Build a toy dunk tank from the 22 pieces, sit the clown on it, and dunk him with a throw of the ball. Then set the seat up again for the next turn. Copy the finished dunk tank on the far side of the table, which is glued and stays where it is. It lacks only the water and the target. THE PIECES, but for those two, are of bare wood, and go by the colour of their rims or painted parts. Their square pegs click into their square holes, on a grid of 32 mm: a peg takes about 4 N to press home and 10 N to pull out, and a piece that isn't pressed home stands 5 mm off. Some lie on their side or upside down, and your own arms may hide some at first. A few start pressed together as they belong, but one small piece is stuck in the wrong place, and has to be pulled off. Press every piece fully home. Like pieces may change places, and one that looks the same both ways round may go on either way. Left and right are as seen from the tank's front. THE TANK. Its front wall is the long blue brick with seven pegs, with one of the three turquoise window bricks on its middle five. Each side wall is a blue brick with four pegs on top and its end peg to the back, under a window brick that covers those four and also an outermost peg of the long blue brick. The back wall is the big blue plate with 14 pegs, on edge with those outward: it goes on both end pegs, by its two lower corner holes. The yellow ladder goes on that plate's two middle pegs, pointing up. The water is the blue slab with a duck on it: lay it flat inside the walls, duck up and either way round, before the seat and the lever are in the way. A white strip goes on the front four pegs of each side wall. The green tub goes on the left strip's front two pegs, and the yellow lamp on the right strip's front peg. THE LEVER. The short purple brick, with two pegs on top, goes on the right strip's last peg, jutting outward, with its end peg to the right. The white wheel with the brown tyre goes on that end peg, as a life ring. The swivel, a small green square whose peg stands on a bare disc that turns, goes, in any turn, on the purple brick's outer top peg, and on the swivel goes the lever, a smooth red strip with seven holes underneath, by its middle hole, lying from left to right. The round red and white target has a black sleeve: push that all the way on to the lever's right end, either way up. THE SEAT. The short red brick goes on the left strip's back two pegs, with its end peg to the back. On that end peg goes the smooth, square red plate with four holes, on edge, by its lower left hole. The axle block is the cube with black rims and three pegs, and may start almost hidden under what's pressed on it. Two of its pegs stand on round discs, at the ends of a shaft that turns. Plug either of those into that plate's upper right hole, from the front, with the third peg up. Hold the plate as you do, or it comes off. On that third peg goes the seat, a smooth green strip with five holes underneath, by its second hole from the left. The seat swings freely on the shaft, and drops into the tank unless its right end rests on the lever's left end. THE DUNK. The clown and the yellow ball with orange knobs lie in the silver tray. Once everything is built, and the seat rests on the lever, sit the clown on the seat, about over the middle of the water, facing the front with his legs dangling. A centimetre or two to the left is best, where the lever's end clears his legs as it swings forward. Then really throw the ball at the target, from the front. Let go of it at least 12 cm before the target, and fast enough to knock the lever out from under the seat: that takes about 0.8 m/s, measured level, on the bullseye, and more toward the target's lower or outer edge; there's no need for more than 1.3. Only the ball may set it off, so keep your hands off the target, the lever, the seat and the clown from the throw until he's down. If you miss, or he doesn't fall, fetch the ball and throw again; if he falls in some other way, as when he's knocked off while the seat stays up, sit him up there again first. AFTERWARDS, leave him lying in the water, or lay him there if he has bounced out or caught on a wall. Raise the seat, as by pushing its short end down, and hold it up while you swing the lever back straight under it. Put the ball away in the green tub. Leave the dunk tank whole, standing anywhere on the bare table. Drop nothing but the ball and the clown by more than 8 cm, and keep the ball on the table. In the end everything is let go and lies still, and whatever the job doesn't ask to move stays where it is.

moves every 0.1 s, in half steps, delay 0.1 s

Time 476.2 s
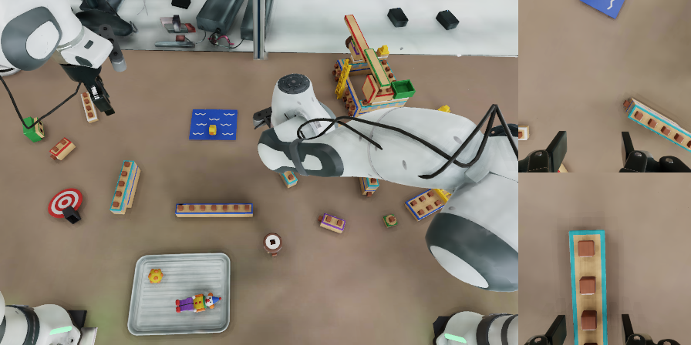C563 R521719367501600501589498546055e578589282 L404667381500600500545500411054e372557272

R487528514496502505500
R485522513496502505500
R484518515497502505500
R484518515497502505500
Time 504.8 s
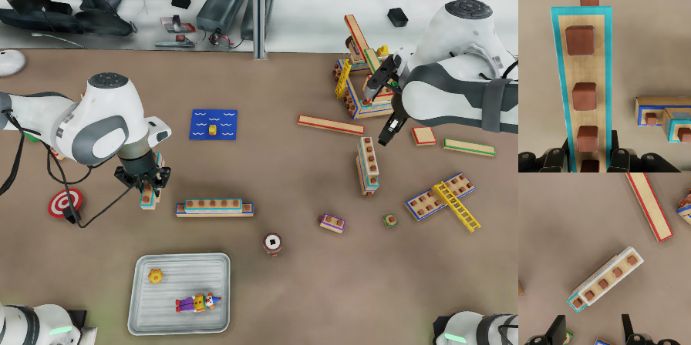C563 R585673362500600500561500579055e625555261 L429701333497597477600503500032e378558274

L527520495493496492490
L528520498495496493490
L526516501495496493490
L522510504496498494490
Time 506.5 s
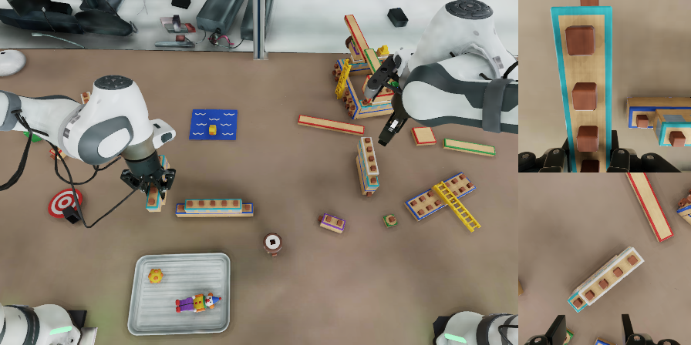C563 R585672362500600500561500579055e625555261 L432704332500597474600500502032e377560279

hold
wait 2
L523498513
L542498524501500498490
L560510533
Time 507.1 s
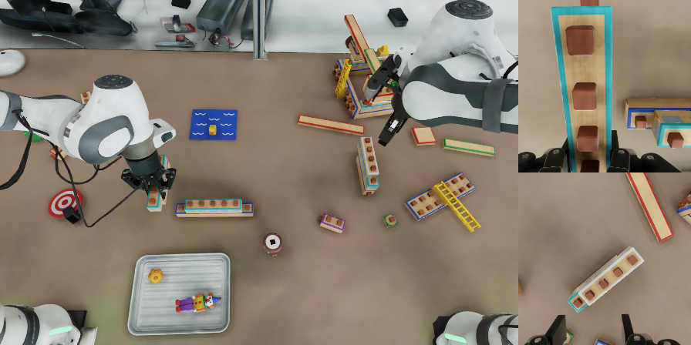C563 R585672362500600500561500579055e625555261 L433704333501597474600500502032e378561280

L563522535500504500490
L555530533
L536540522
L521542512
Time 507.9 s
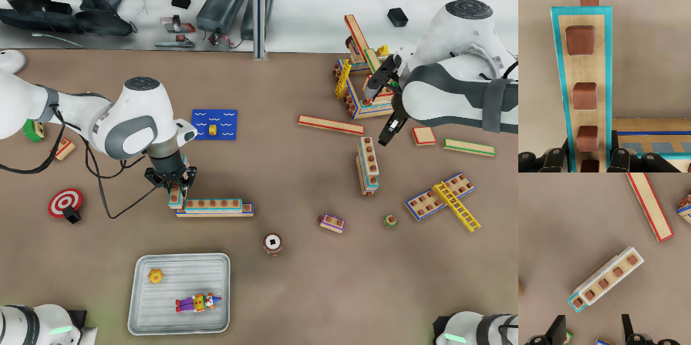C563 R585672362500600500561500579055e625555261 L445711337503596473600498502032e379568292

L505508498
L508506497
L509506495
L503504499
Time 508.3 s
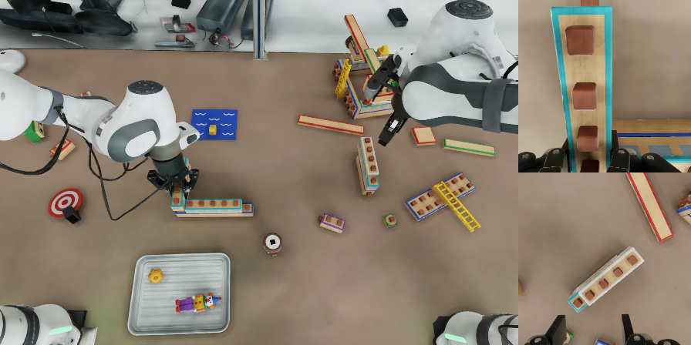C563 R585672362500600500561500579055e625555261 L446713336502596473600498502032e380569293

L499504502
L498504504
L496504503
L496502503
L496502503
L496502503
L496502503
L496502503
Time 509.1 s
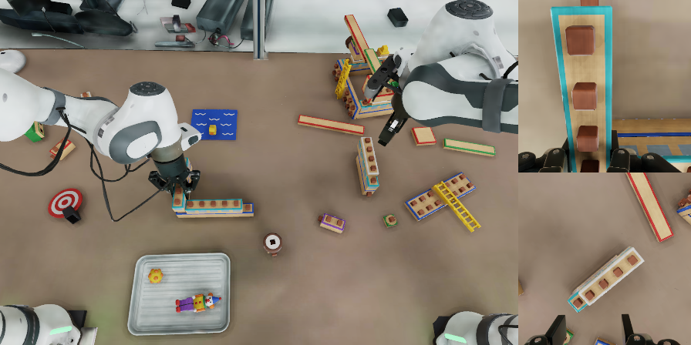C563 R585672362500600500561500579055e625555261 L447713335502596473600498501032e381569293

L496502503
hold
hold
hold
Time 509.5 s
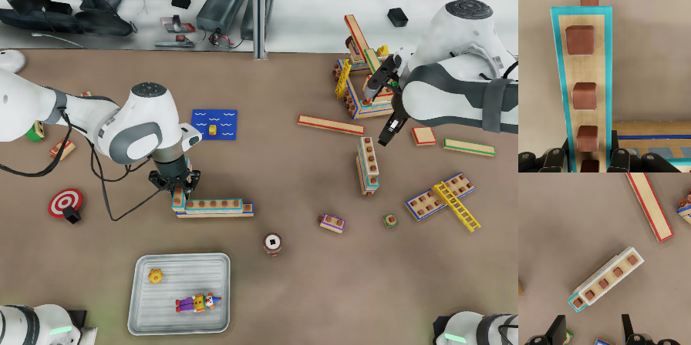C563 R585672362500600500561500579055e625555261 L446713336501597474600499501032e381569293

hold
L501504498
L501508498
L501512498
L502514496
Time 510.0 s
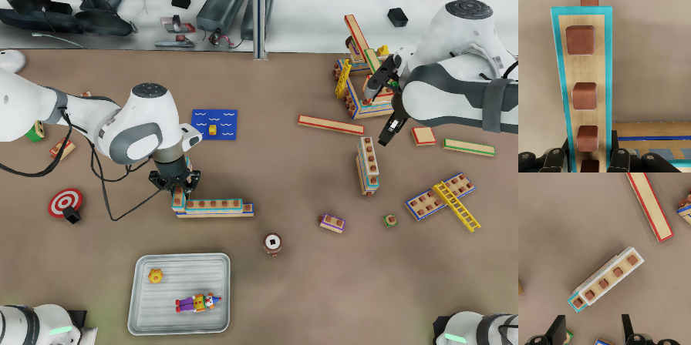C563 R585672362500600500561500579055e625555261 L446714336501597475600499500032e381569294

L501510498
L499506497
hold
hold
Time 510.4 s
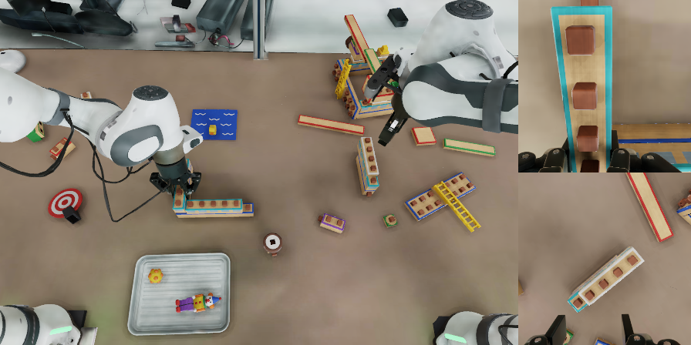C563 R585672362500600500561500579055e625555261 L447715335501597474600499500032e381570295

hold
L497506501
L497512501
L497516501
L498520499
L496522498
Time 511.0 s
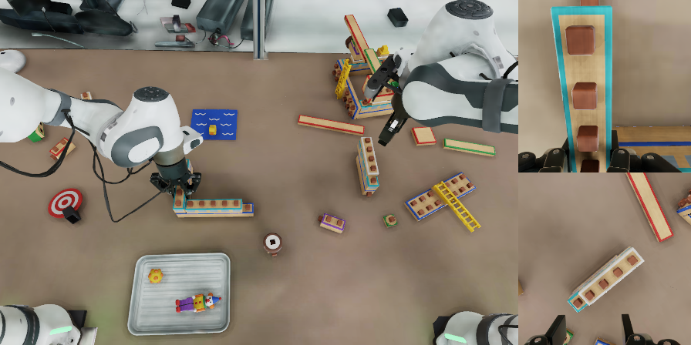C563 R585672362500600500561500579055e625555261 L446717336501597475600499500032e381570295

L496524498499500497490
L496522498
L496520498
L496516498
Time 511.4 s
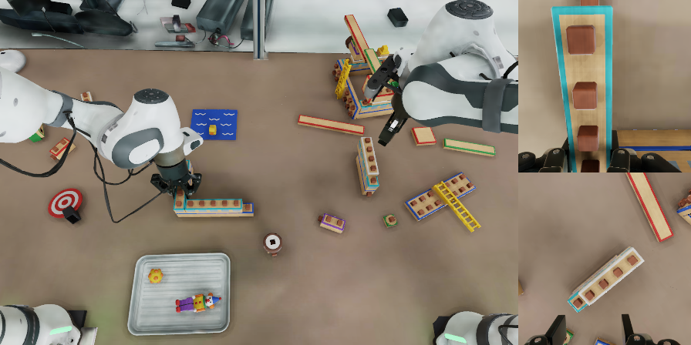C563 R585672362500600500561500579055e625555261 L447718336501597475600499501032e381571296

L495516497
L496510498
L496504498
L497500501500500500490
L497494501
L497494501
L497494501
L497494501
L497494501
L497494501
L497494501
L497494501
L497494501
L497494501
L497494501
L497494501
L497494501
L497494501
L498494499
L501496498
L499496497
L500498496
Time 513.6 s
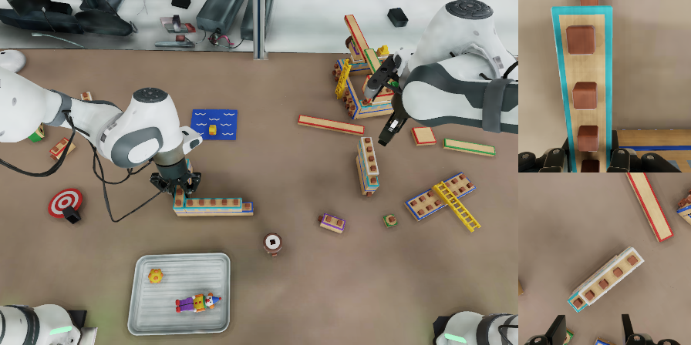C563 R585672362500600500561500579055e625555261 L446718337501597475600499501032e381571296

L500498496
L499498497
L501498498
L501498498500500500514
L501498498500500500512
L501498498500500500512
L499498497500500500509
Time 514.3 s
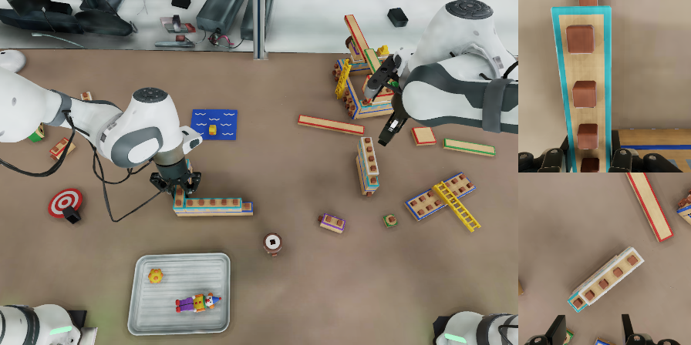C563 R585672362500600500561500579055e625555261 L446717337501597476600499501040e381571296

L500500496
L499502493
L500506491
L500506491
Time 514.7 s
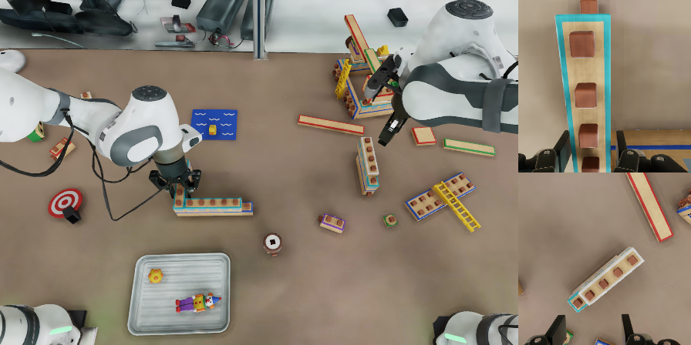C563 R585672362500600500561500579055e625555261 L446716338501597477600499501044e381570295

L500506491
L500506491
L500506491
L500506491
L500506491
L500506491
L502506492
L502506492
L502506492
L503506493
L503506493
L503506493
L503506493
L503506493
L503506493
L503506495
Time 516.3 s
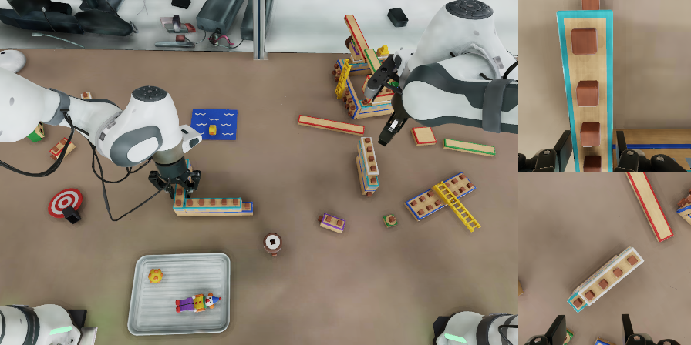C563 R585672362500600500561500579055e625555261 L446717337501597476600499501044e381570295

L504504495
L505504498
L504502500
L504502500
L504502500
L504502500
L504502500
L504502500
L504502500
L504502500
L504502502
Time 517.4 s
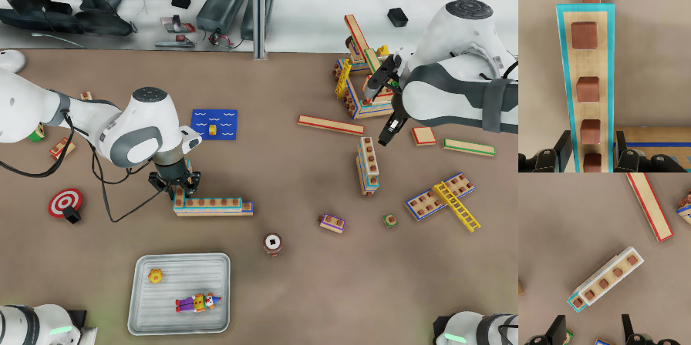C563 R585672362500600500561500579055e625555261 L446717336501597475600499501044e381570295

L504504502
L502504501
R501510507500512500500 L503480508
R501522512500524500500 L502456514
R500534518500544500500 L494422535502500501500
R498546523500560500500 L480390555504498502500
R494552526498570499500 L462370584511492505500
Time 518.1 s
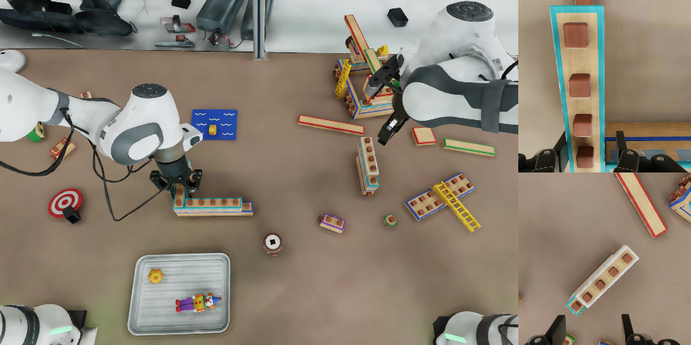C563 R586674363500600501570500571055e625556262 L447713337503597474600498502044e381569294

R493554528498576499500 L449364602514486507500
R492552530498578499500 L441368609520480510500
R491548533499580502500 L440374611520476510500
R492546536499576502500 L439382613522470509500
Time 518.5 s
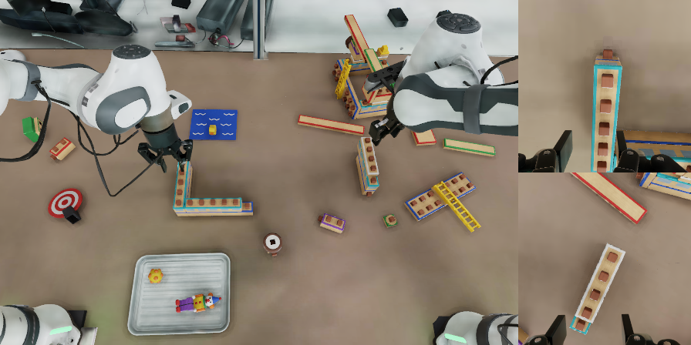C563 R586682366500600501591499541055e622557266 L442696352503598482600499509044e379564286

R493546537499572502500 L439384613522466509500
R494556535498554499500 L443392606521468508500
R494566531498538499500 L444398597518472509500
R494564526498524499500 L448412584514476509500
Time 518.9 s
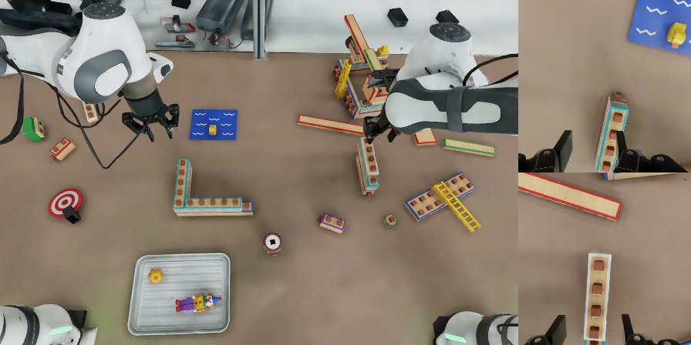C563 R586688369500600501599500510055e618560271 L436681368503600493597498523044e377561281

R494560522498516499500 L450422576512480508500
R494538517498510499500 L457438561509486509500
R492520516500508500500 L460450552506490510500
R489506513500506500500 L466464535505492509500
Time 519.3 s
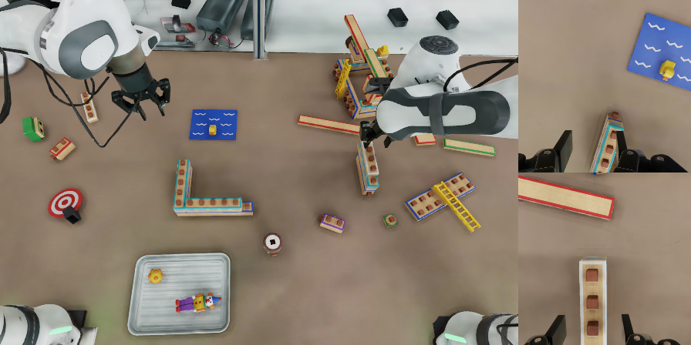C563 R587696370500600500600500504055e615562276 L433671377504600498595497531044e377561280

R489502513500506500500 L468476525504494511500
R490500511 L471484519504494511500
R491502509 L473488516504496511500
R491502509 L473488516504496511500
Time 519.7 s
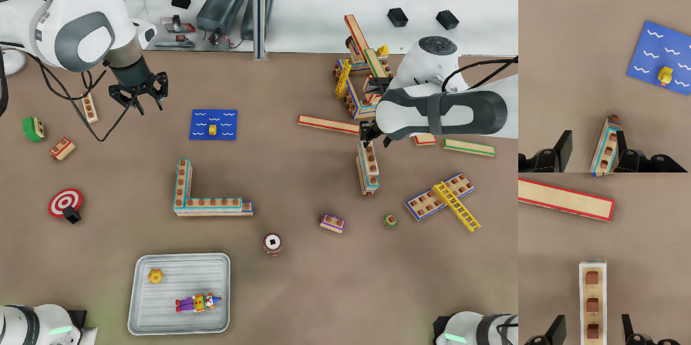C563 R586696370500600501600500504055e614563276 L432669379504600498595497532044e376561280

R491502509 L473488516504496511500
R491502509 L473488516504496511500
R491502509 L473488516504496511500
R492504507 L473488516502496510500
R492504507 L478488514503496508500
R494506504 L486490511
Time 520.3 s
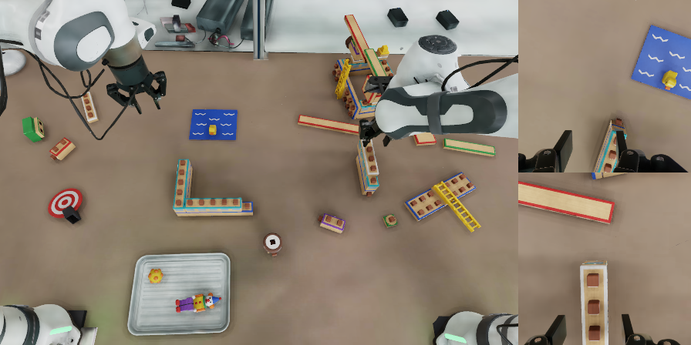C563 R586696371500600501600500503055e614563276 L430668380501600499595499533044e376561280

R495506502 L489494508
R496504500 L491496505
R496504500 L491496505
R495502502 L494496504
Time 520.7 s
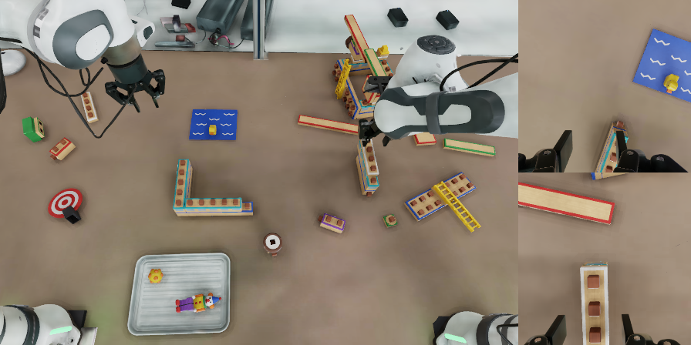C563 R586697371500600501600500503055e614563277 L429668380501600500594500533044e376561280

R495502502 L494496504
R496502500 L494496504
R496504500 L496496503
R496504500 L497498501
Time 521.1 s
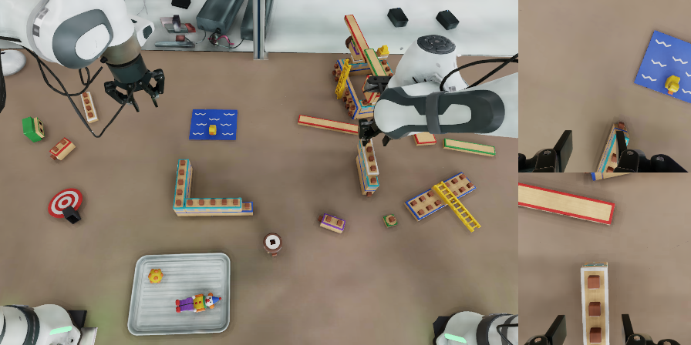C563 R586696372500600501600500502055e614563277 L429668381500600500594500533044e376561280

R496504500
R496504500
R496504500
R496502500
hold
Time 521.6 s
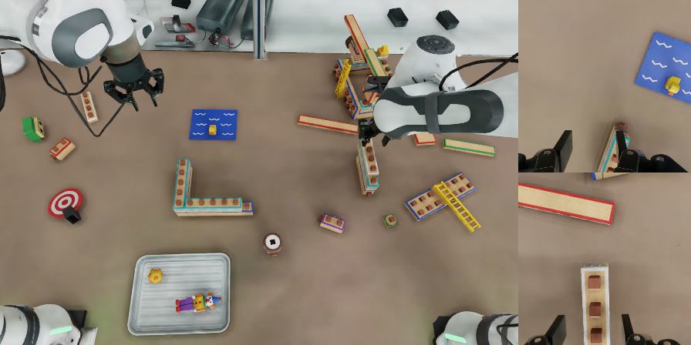C563 R586697372500600501600500502055e614563277 L428667381500600500594500534044e376561280

hold
hold
hold
hold
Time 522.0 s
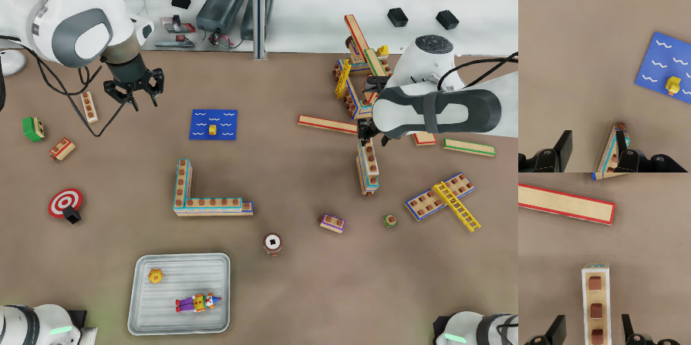C563 R585697372500600501600500502055e613563277 L428667381500600500594500534044e376561280

hold
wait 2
R501520498
R500540500
R502560501
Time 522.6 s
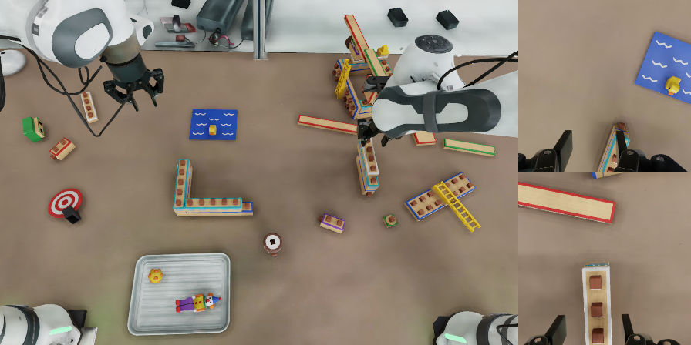C563 R585697371500600500600500501055e613564278 L428667381500600500594500534044e376561280

R503570504
R504568506
R504558506
R505544507501494503500
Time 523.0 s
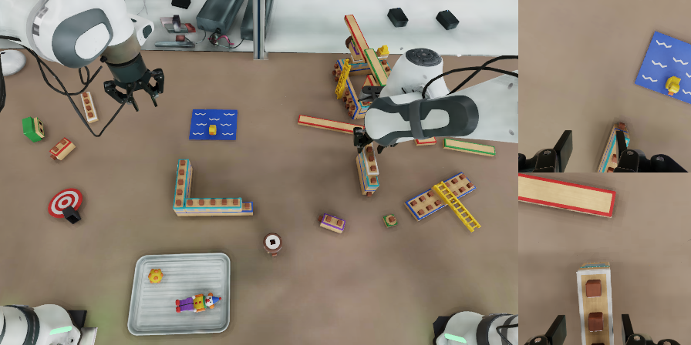C563 R585707371501600499600499500055e610567281 L429667381499600500594500534044e376561280

R505532509503494504500
R506524512503494504500
R506516512504496502500
R504516511504496502500
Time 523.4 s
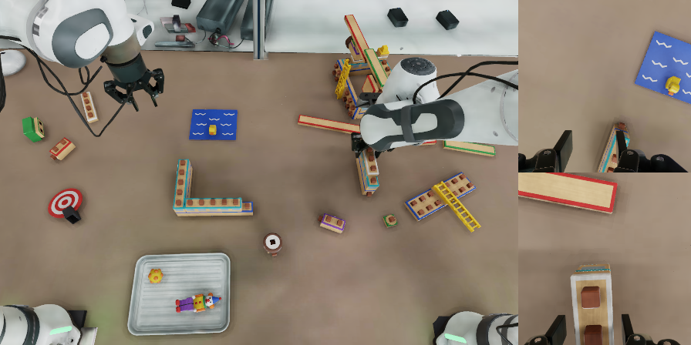C563 R585712370501600498600499500055e608569284 L429667381499600500594500534044e376561280

R504518511504496502500
R505520509503496504500
R505520509503494504500
R506514510504494502500
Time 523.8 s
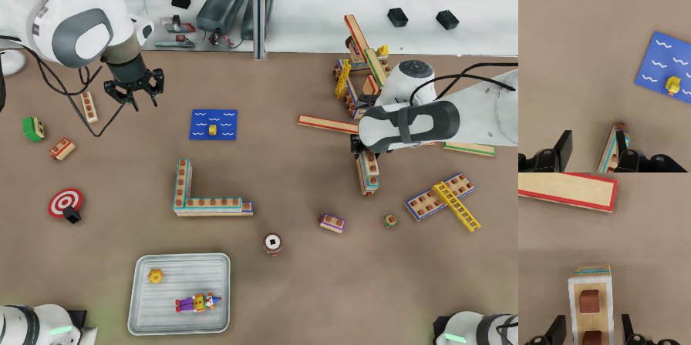C563 R585714370501600498600499500055e607570285 L429667381499600500594500534044e376561280

R506508512504494502500
R504504511504496502500
R504502511505496503500
R505502509504496502500
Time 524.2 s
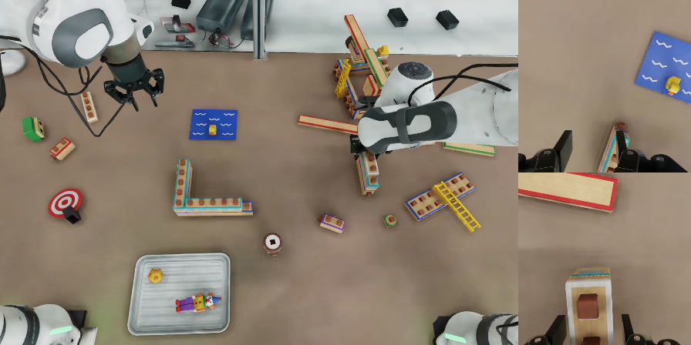C563 R585715371501600498600499500055e607571286 L429667381499600500594500534044e376561280

R505502507504496502500
R504504506504496502500
R504504506504496502500
R504504506504496502500
R505502507504496502500
R505502507504496502500
R506502505
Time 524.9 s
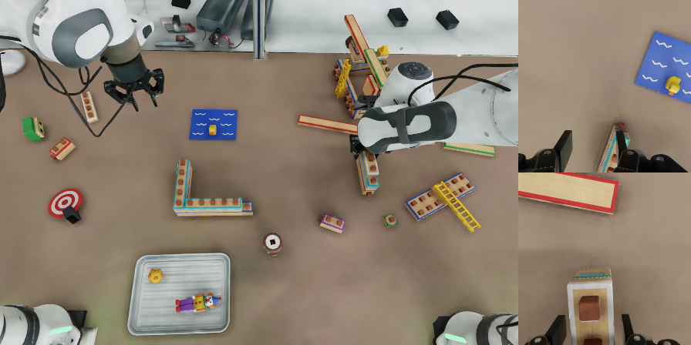C563 R585715371501600499600499500055e607571286 L429667381499600500594500534044e376561280

R505502504
R505502503
R504502502
R504502500
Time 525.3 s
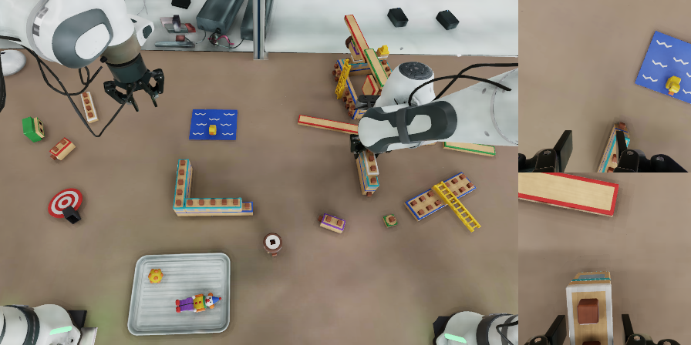C563 R585715371501600499600499500055e607571286 L428667381499600500594501534044e376561280

hold
hold
hold
hold
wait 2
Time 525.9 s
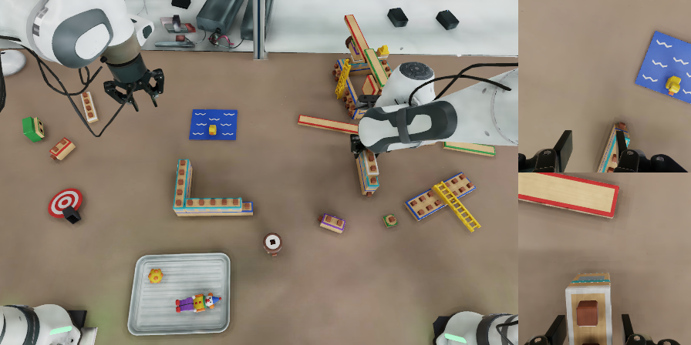C563 R585715372500600500600500501055e607571287 L428667381499600500594501534044e376561280

hold
hold
hold
hold
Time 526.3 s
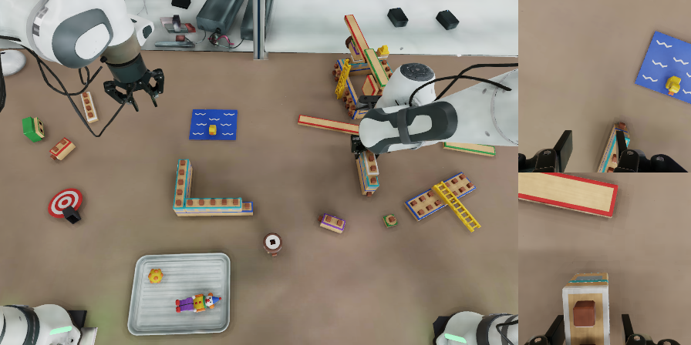C563 R586716372500600500600500502055e607571287 L428667381499600500594501534044e376561280

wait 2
R498498499500500500460
R498498499500500500460
R498498499500500500460
R500498500500500500462
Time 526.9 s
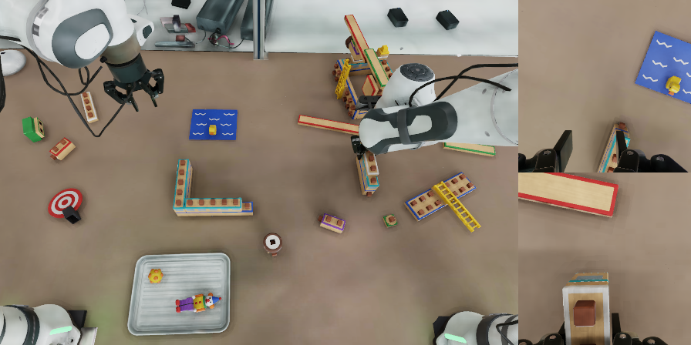C563 R586716372500600500600500502035e607571287 L428667381499600500594501534044e376561280

R500498500500500500467
R500498500500500500467
R500498500500500500467
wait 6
R500472500
R500446500
R474426490500484500490
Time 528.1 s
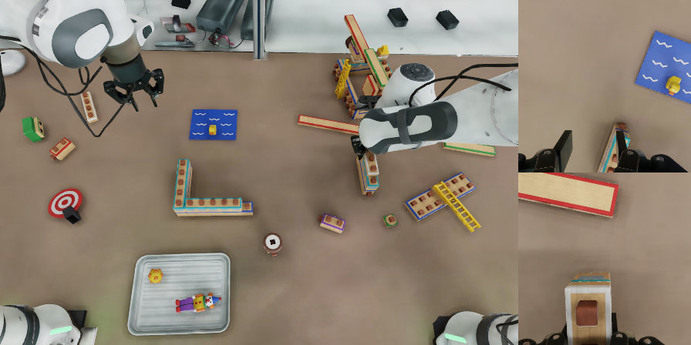C563 R585715372500600500600500502032e608570286 L428667381499600500594501534044e376561280

R450412478498468499490
R426424469499446497490
R414444463499430497490
R415466464500420496490
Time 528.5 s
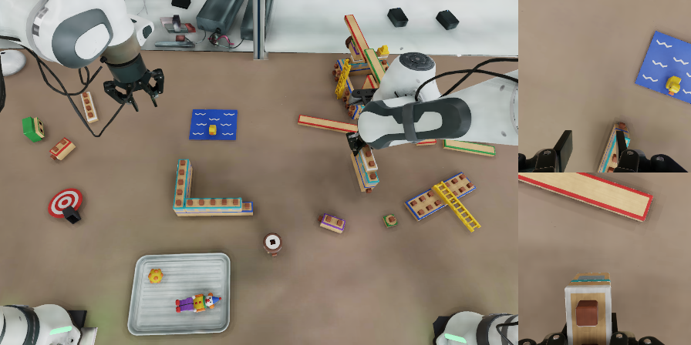C563 R577706370497600500598503519032e609567282 L428667381499600500594501534044e376561280

R424480468501416494490
R433484474502416492490
R436484480502416492490
R439482484502416492490
